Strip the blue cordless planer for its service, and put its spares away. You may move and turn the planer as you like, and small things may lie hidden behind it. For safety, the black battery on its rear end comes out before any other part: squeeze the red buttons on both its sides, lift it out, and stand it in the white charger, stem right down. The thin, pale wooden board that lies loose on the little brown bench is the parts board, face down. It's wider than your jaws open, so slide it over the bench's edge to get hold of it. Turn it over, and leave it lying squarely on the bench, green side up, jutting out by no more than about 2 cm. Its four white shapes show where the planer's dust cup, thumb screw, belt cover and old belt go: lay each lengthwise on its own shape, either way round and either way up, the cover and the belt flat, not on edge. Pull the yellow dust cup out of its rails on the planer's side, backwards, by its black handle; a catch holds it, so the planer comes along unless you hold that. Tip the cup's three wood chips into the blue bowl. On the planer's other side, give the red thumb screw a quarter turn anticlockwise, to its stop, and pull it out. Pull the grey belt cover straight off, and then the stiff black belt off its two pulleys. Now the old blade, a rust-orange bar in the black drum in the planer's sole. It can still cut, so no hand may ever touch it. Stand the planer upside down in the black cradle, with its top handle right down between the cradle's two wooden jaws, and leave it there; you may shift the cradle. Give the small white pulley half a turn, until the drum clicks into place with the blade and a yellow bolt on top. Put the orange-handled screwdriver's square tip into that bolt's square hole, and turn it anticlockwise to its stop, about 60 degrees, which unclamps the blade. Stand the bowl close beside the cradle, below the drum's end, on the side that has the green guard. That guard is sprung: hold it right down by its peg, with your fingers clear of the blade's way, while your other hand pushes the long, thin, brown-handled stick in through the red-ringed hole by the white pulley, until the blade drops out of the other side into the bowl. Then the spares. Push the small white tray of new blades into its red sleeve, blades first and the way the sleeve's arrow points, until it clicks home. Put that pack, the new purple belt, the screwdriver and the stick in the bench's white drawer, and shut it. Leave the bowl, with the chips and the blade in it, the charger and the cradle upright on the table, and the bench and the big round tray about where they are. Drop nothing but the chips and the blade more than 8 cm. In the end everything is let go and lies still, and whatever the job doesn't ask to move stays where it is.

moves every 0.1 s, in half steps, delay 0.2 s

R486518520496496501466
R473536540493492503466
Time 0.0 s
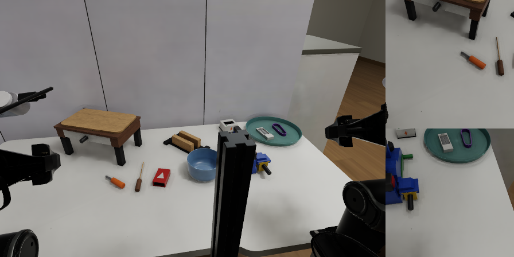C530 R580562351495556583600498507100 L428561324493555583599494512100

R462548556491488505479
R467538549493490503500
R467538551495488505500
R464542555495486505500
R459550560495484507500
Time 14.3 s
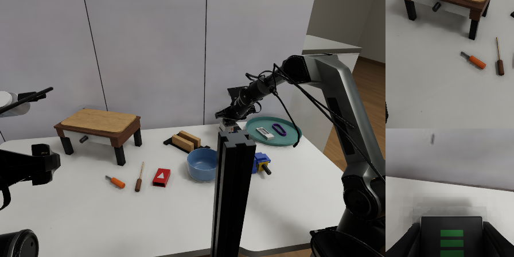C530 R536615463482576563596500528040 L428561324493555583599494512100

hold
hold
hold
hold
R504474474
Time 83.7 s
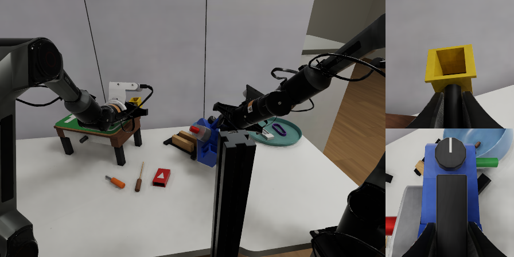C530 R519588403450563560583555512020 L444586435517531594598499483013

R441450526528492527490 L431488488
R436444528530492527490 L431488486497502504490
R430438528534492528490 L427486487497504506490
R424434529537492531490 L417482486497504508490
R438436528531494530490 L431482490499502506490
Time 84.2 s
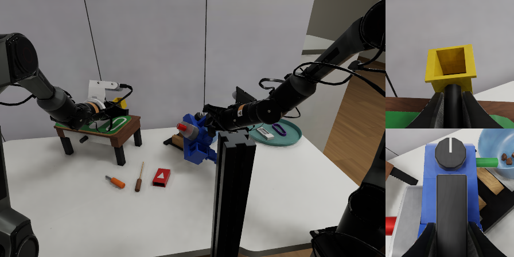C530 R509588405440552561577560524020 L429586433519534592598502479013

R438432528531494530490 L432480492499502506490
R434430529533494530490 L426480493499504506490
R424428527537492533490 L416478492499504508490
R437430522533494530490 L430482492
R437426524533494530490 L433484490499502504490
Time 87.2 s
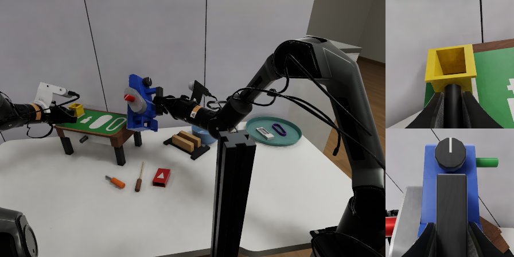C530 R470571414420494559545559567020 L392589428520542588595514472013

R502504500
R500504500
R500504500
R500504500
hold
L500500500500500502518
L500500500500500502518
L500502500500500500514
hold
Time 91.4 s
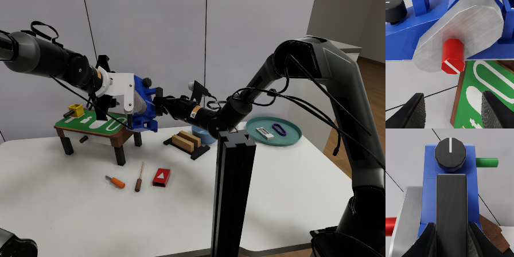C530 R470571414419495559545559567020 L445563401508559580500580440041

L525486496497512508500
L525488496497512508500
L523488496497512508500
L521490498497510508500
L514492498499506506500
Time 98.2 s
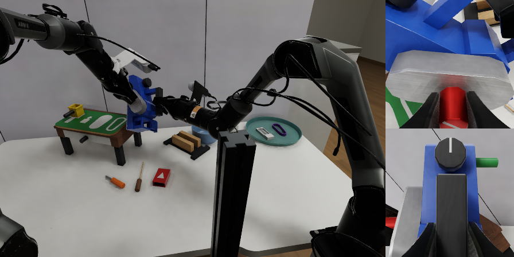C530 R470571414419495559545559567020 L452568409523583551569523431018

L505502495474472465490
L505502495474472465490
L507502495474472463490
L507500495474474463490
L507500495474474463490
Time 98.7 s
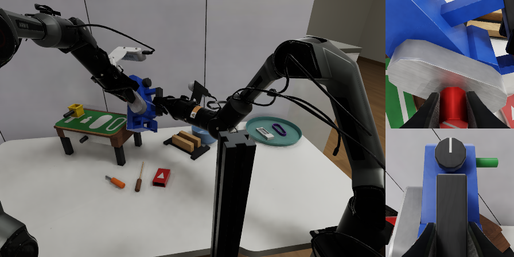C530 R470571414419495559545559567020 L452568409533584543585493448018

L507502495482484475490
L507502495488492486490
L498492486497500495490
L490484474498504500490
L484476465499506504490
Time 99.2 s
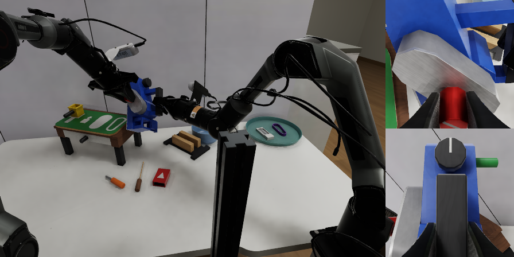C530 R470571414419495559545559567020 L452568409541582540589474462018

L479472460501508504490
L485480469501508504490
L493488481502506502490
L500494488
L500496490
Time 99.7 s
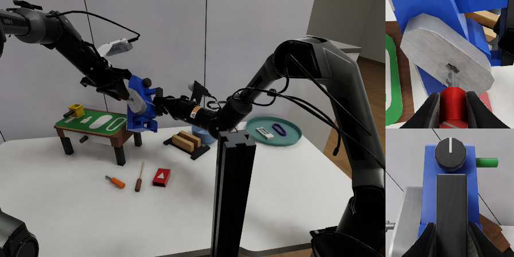C530 R470571414419495559545559567020 L449565404541582539588474461018

L499496492
L501494494
L501496494
L501498496
hold
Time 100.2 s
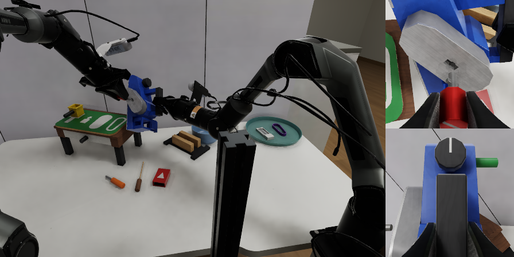C530 R470571414419495559545559567020 L448564403541582539588475460018

hold
hold
L483508505509490508490
L464514510518480515490
L450518520526472523490
L446520529532468526490
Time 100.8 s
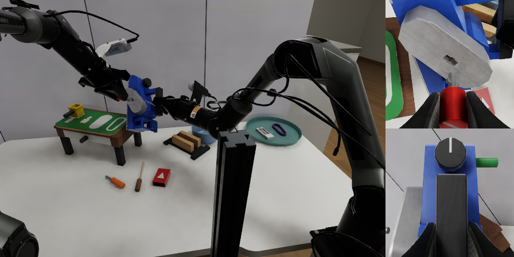C530 R470571414419495559545559567020 L447565402539583541589477461018

L451520536534468524490
L455522539537470523490
L454522543539472521490
L454524545541474519490
L451522548542480515490
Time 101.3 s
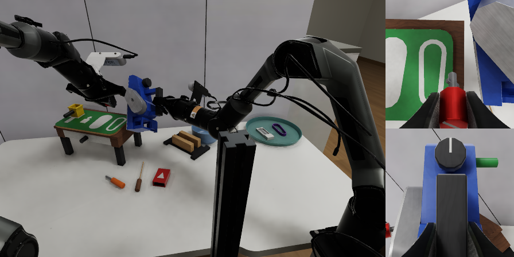C530 R470571414419495559545559567020 L436571406515578561597499478018

L449522550545486512490
L447518546537490506490
L459518536529500499490
L455518537527506495490
L450526540526518488490
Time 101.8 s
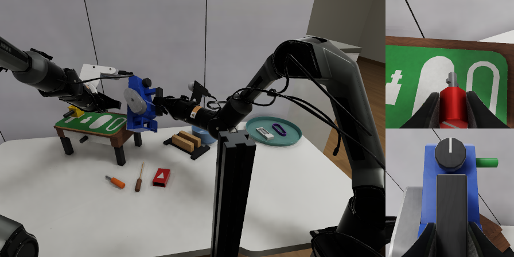C530 R470571414419495559545559567020 L426577413499560580599512492018

L446534541527526482490
L462528532519524483490
L464520530519526483490
L464512534519524483490
L466512533517524483490
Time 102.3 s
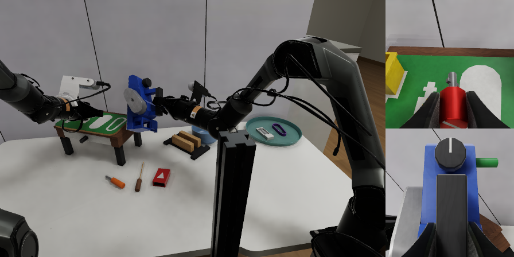C530 R470571414419495559545559567020 L412583419508548588599508486018

L474510524513520484490
L489516516508514489490
L498522512508510491490
L505524509505508493490
L505516509505506495490
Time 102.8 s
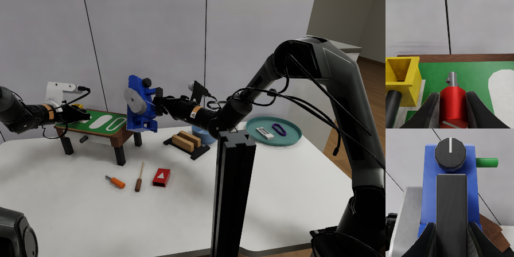C530 R470571414419495559545559567020 L405586424521539590597502476018

L503510509505504497490
L501510508
L503512507
L503514507
L503514507
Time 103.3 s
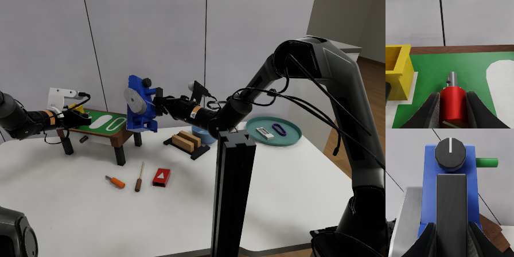C530 R470571414419495559545559567020 L405590424524538589596501473018

L503510507
L503506505
L503502505
L503502505
L503502505
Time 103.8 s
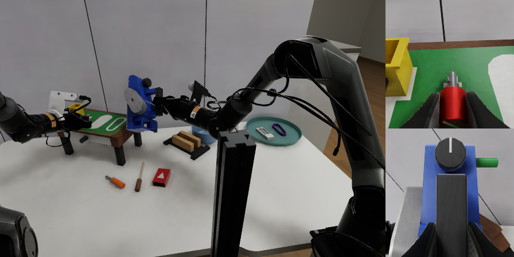C530 R470571414419495559545559567020 L405592424524538589596502473018

L503502505
L503502505
L504502503
hold
hold
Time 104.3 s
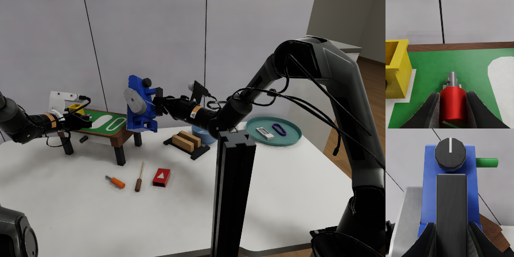C530 R470571414419495559545559567020 L405592425525537590596501473018

hold
L500502500500500500514
L498502500500500500512
L498502500500500500510
hold
hold
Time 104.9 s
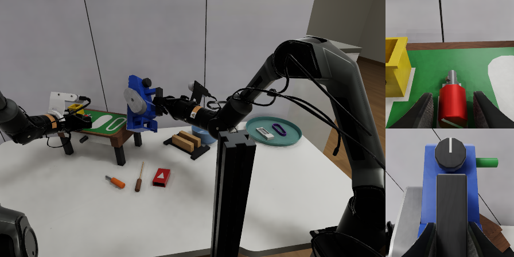C530 R470571414419495559545559567020 L405593425525536590596500473029

hold
L497478481
L492458464
L492444452
L494440450498500498500
L526448454498494486532
L554458459499488473532
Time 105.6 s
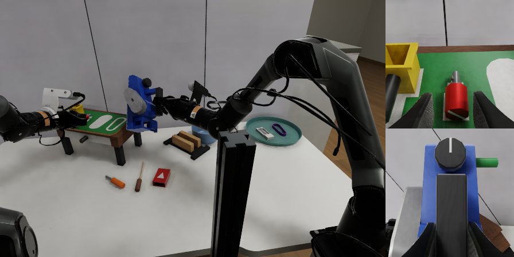C530 R470571414419495559545559567020 L403587420525536590596500474029

L572464462498482467519
L581464467498478463500
L557474477499484473500
L555476477499482473500
L561476474497482471500
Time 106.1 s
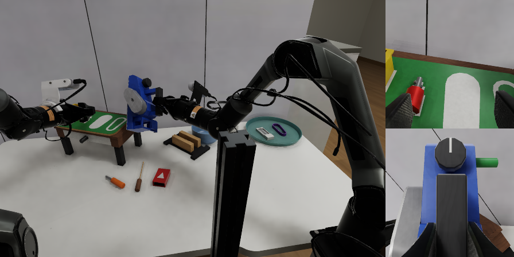C530 R470571414419495559545559567020 L414578413522532592597483483061

L553482477498486475500
L557480475499486473500
L564476472497484469500
L555480477498486475500
L557480475497486473500
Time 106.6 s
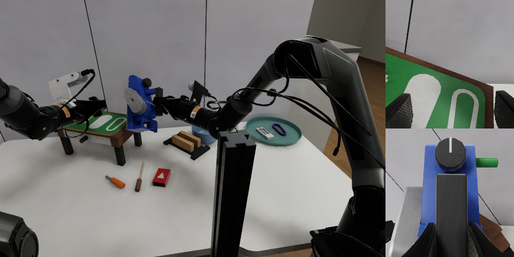C530 R470571414419495559545559567020 L423575409518529594594467492061

L564478471497484469500
L553484475498490475500
L552486479498490475500
L552488481496490477500
L556488481496490477500
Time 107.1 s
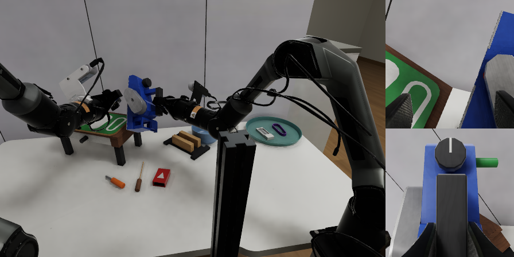C530 R470571414419495559545559567020 L436570405513527595585447503061

L537492484496492485500
L530498489496494487500
L530500491498496489500
L534498494498498489500
L529496495497498491500
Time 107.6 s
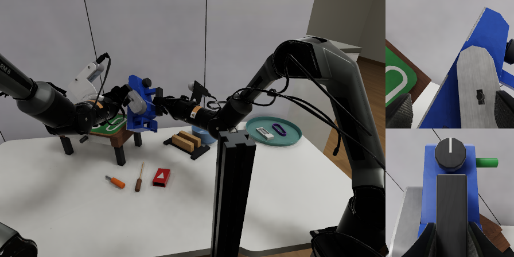C530 R470571414419495559545559567020 L444568403510527596577436509061

L525494496499498492500
L525496498499498494500
L525496498499500494500
L525496498499500494500
L521498498
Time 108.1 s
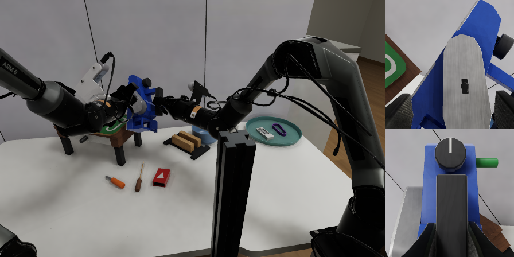C530 R470571414419495559545559567020 L448568403509527596571431512061

L516500499
L510502500
L510502500
L511502498
L511502498
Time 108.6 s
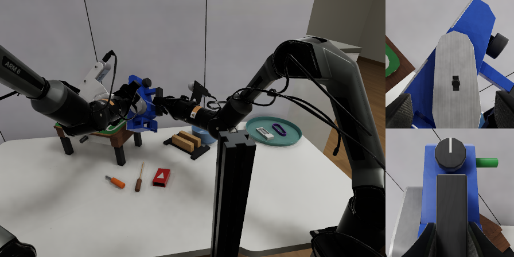C530 R470571414419495559545559567020 L450568403509527596569429513061

L508500499
L504500499
hold
hold
hold
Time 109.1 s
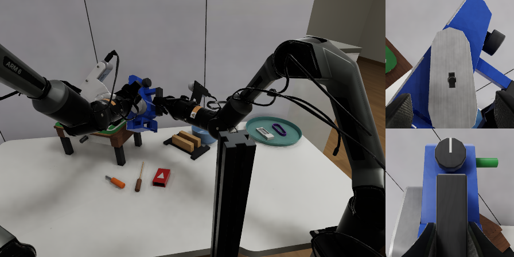C530 R470571414419495559545559567020 L451567402510527596570430512061

L501506516
L501508531
L499510538
L499504528
L496504524
L496504522
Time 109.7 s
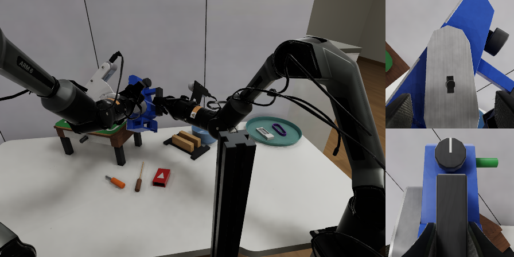C530 R470571414419495559545559567020 L453569406510527596570430512061

L496504522
L497504520500498498500
L495504519
L495504519
L495502517
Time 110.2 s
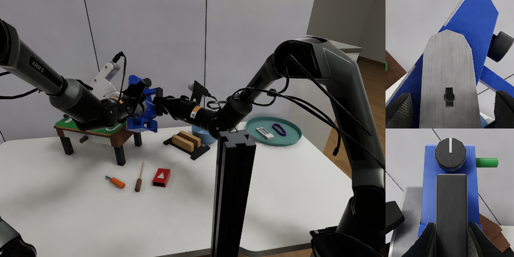C530 R470571414419495559545559567020 L453570410510527596570430513061

L494500513
L495500507
L493500503
L493500503
L493500503
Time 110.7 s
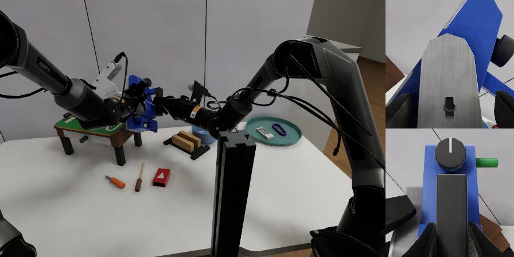C530 R470571414419495559545559567020 L453571413510527596570429513061

L493500503
L496498501
hold
hold
hold
L500498500502500500460
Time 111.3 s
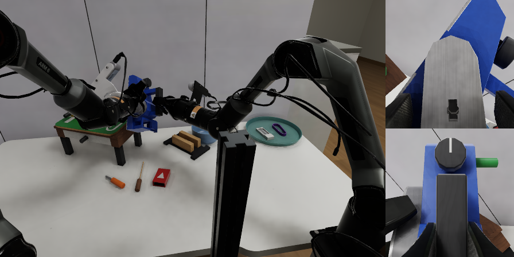C530 R470571414419495559545559567020 L453571413510528596569429513061

L500498500502500500460
L500498500500500500460
L500498500500500500460
L500498500500500500460
L500498500500500500460
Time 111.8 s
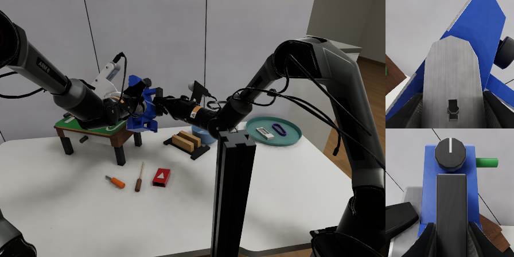C530 R470571414419495559545559567020 L453571413510527596569429513041

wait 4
L492490488
L484480477
L478472466
L474470461
L480480472
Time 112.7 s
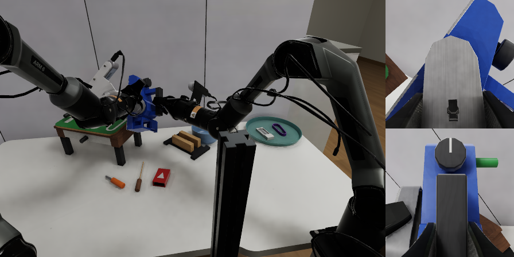C530 R470571414419495559545559567020 L451569411510528596569429513041

L491492484
L497500491
L499502494
L499502494
L499500494
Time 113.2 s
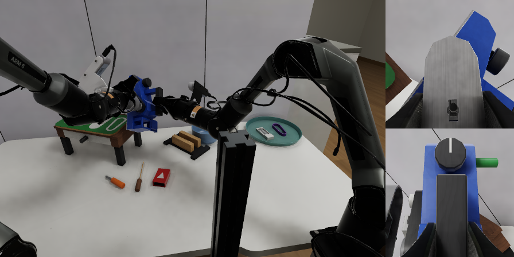C530 R470571414419495559545559567020 L449566408510527596569429513041

L499500496
hold
hold
hold
L484502497492502513490
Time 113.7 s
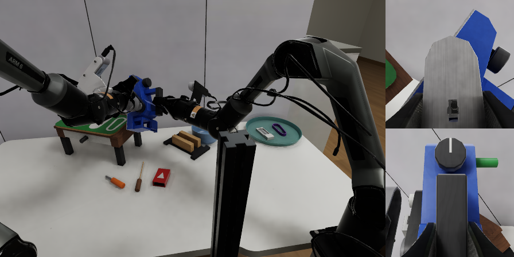C530 R470571414419495559545559567020 L448566407510528596569429513041

L467506494483504526490
L458508497478508535490
L457508503475510538490
L461510512473514538490
L465512516471516538490
L468516523471518536490
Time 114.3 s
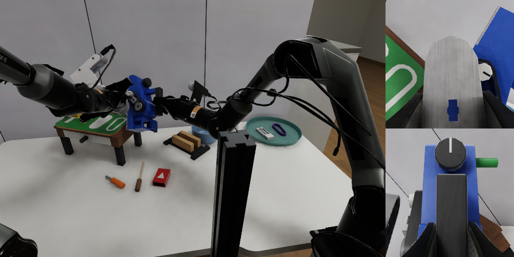C530 R470571414419495559545559567020 L441568407507542591581444519041

L469524527471520536490
L469534529472524534490
L468538531472526534490
L466538531473530530490
L466536531474530524490
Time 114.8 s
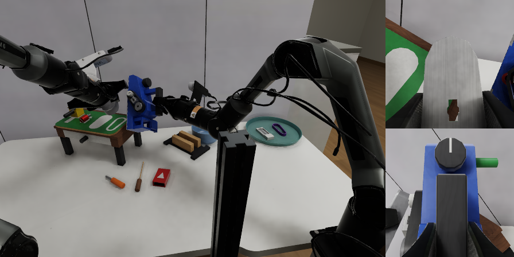C530 R470571414419495559545559567020 L434571411506559580594470515041

L466538531474534524490
L468538531474534522490
L468540531474536520490
L466540531476536520490
L465542528478538521490
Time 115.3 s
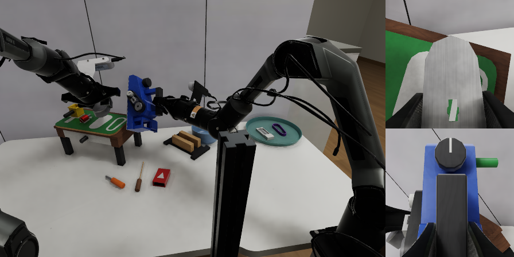C530 R470571414419495559545559567020 L426577417510574567599489497041

L469540525480538519490
L479532517483528513490
L490532508488518508490
L497532506493510503490
L499532504496506501490
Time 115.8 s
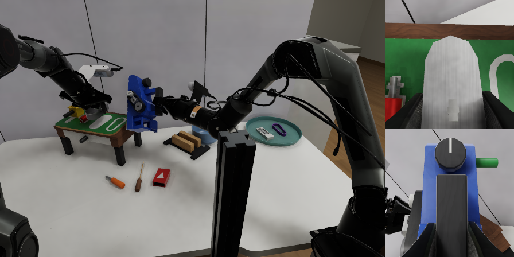C530 R470571414419495559545559567020 L420584422514583554597499476041

L503524505
L505520505
L505520507
L503524505
L505528505
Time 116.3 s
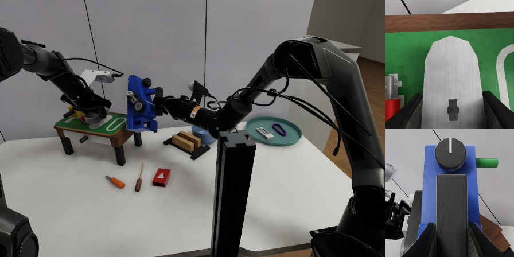C530 R470571414419495559545559567020 L419588422514585551596501472041

L506528503
L505522505
L505516505
L506510503
L506508503
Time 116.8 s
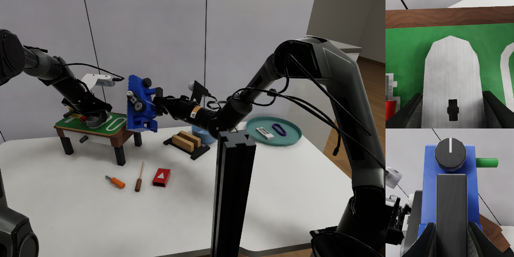C530 R470571414419495559545559567020 L419591422514585551596501472041

L506508503
L504508503
L502506502
hold
hold
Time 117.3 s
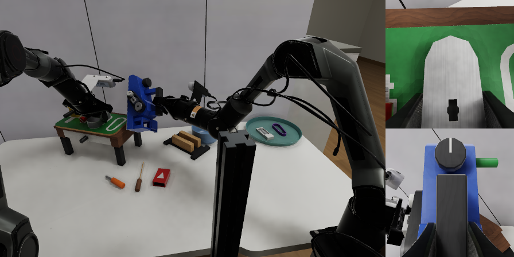C530 R470571414419495559545559567020 L419592423515585551596500473041

hold
hold
L500500500502500500516
L500500500502500500516
L500500500500500500514
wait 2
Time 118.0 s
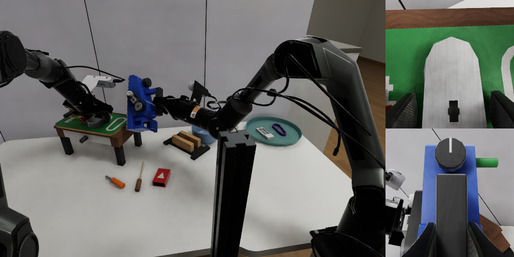C530 R470571414419495559545559567020 L419593423515584552596500473054

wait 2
L500474490
L495450481
L494428475
L490414476
L500428478507494497500
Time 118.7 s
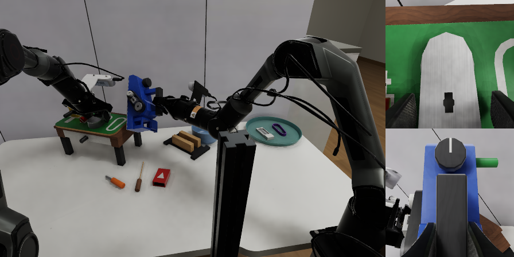C530 R470571414419495559545559567020 L420591422516585550596499472055

L508446479507488493500
L525462474513476486494
L538470470518466481494
L550470472524462476500
L555466475529462475500
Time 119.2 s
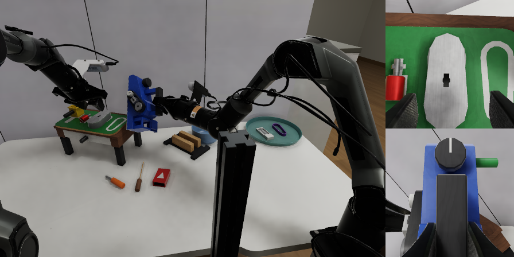C530 R470571414419495559545559567020 L420578416514582555598496480052

L555466475529462473500
L555468475529462473500
L553468475529464471500
L551468474532466469500
L547470476532470469500
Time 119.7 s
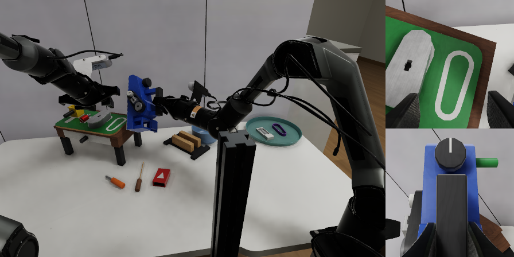C530 R470571414419495559545559567020 L431574409511570571598481504050

L547472478532474467500
L546474480534476465500
L545474484535478463500
L544478489535484463500
L543478495532488469500
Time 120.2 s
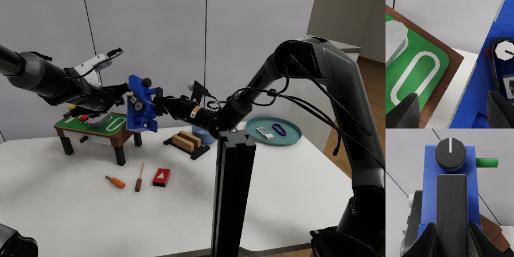C530 R470571414419495559545559567020 L440571403508553584589458518050

L537480498527492474500
L532486502522494479500
L524496502515496482500
L522502502513496484500
L522504502511496486500
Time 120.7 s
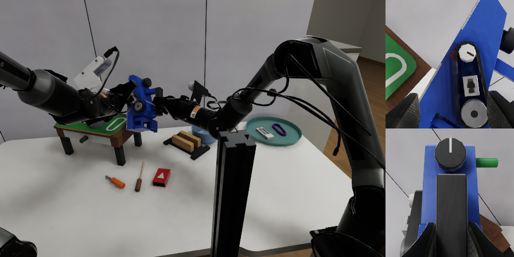C530 R470571414419495559545559567020 L447567402509536593577439516050

L524502502510496488500
L522502502510496488500
L514502502508498491500
L508502501505500495500
L504502499
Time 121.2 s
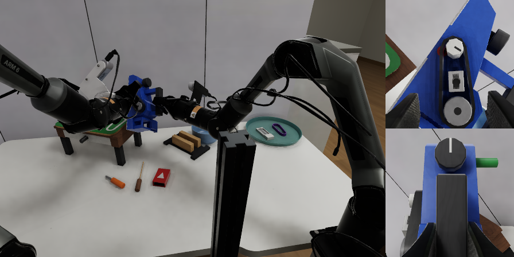C530 R470571414419495559545559567020 L451568403509529595571431514050

L504502499
L504502499
L504502499
L504502499
L504502499
